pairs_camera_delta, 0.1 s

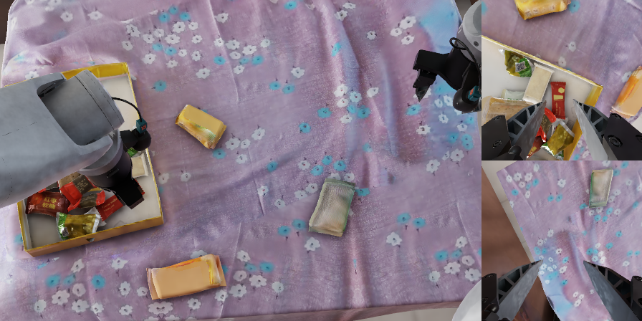R 315 -90 759, 0 38 92, -95 -30 12, 65. L -198 46 803, 0 36 93, 63 72 -28, 43. Camera 825, 0 -38 -93

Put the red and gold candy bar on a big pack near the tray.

R: position x=+0 y=+0 z=+0 | L: position x=-3 y=+6 z=+12 rotation rx=-0.2 ry=-0.6 rz=+0.4 grip=-1
